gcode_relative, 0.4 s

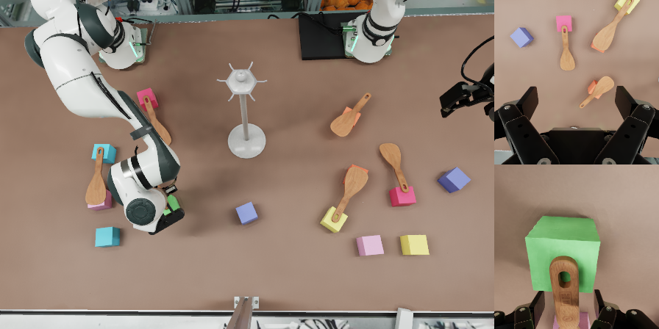R 619 -298 54, -33 -19 -93, 51 -86 -1, 61. L 546 497 493, 0 3 -100, 1 -100 -3, 88. Camera 849 48 1079, -31 -3 -95, 0 100 -3

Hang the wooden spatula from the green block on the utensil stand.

T1 G91 G1 X0.0 Y-0.1 Z0.3 A0.0 B0.0 C0.0 S59.6
